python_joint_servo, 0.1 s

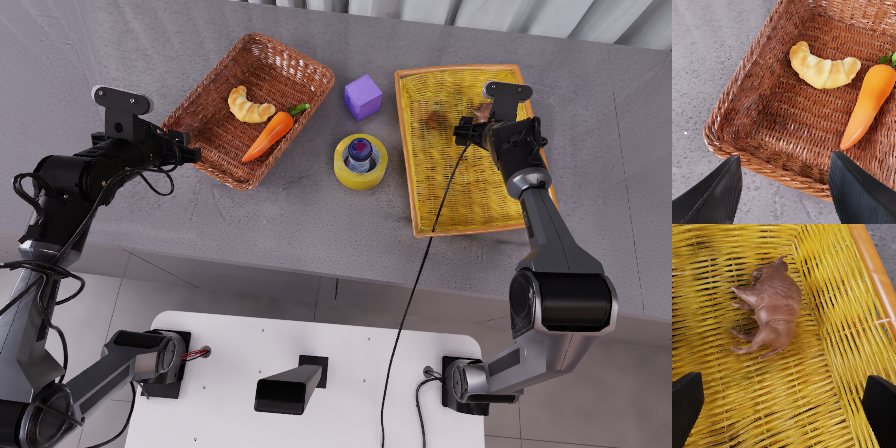R joints 4 106 -80 -23 38 23, 476 -318 74, 57 -20 -80, -15 -98 13, 92. L joints -1 71 -65 -4 46 3, 343 270 191, 70 -5 -71, -8 -100 -1, 49. Camera 20 -30 771, 32 2 -95, 9 -100 1
right.servo_j([0.070, 1.857, -1.402, -0.398, 0.657, 0.400])
right.gripper.move(0.092)
left.servo_j([-0.024, 1.240, -1.128, -0.073, 0.798, 0.048])
left.gripper.move(0.049)

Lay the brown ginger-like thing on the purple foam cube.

right.servo_j([0.060, 1.850, -1.404, -0.353, 0.533, 0.420])
right.gripper.move(0.093)
